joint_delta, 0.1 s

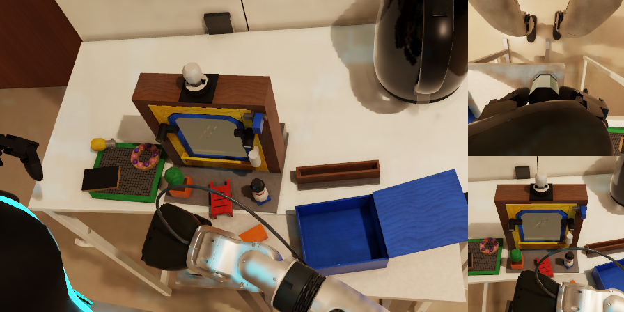R joints -30 -29 63 -15 -65 -12 20, 181 44 41, 0 -2 -100, -11 99 -2, 39, tips -31 59 128, -28 106 123, -56 44 54. L joints 24 72 28 -8 -3 -15 -37, 212 270 170, -14 -32 -94, 92 -39 -1, 31, tips 7 67 131, 4 106 135, 43 41 59. Camera 22 -196 708, 44 27 -86, 21 -96 -20

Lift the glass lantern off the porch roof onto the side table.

R506502505502499498495461i500500500m500500500 L500500500500500500500497t500500500i500500500
